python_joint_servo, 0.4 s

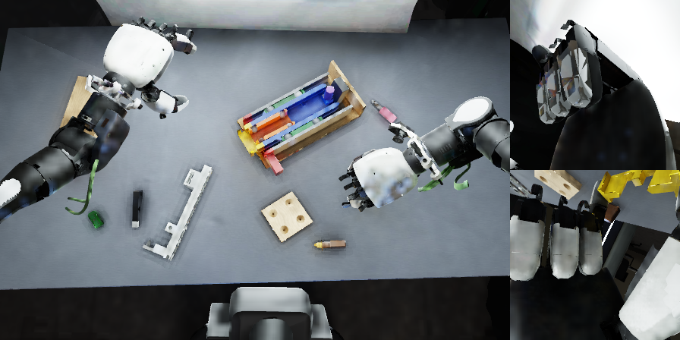R joints -44 -69 99 -98 84 -31, 368 -210 40, -32 -11 -94, 34 -94 -1, 68, tips 37 118 71, 38 26 80, 25 72 4, 39 72 -9, 55 69 -26. L joints 33 -57 70 -14 -36 64, 547 151 191, 12 -79 -61, 84 -25 48, 72, tips 24 -121 73, 30 -26 75, 17 -69 6, 32 -69 -7, 46 -70 -20. Camera 155 8 867, 29 2 -96, 0 -100 -2
right.servo_j([-0.769, -1.209, 1.728, -1.710, 1.470, -0.538])
right.gripper.move(0.068)
right.move_thumb(0.037, 0.118, 0.071)
right.move_index(0.038, 0.026, 0.080)
right.move_middle(0.025, 0.072, 0.004)
right.move_ring(0.039, 0.072, -0.009)
right.move_little(0.055, 0.069, -0.026)
left.servo_j([0.583, -0.999, 1.213, -0.242, -0.636, 1.122])
left.gripper.move(0.072)
left.move_thumb(0.024, -0.121, 0.073)
left.move_index(0.030, -0.026, 0.075)
left.move_middle(0.017, -0.069, 0.006)
left.move_ring(0.032, -0.069, -0.007)
left.move_little(0.046, -0.070, -0.020)

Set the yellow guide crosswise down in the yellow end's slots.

right.servo_j([-0.589, -1.147, 1.583, -1.701, 1.274, -0.413])
right.gripper.move(0.024)
left.gripper.move(0.073)
left.move_index(0.030, -0.027, 0.075)
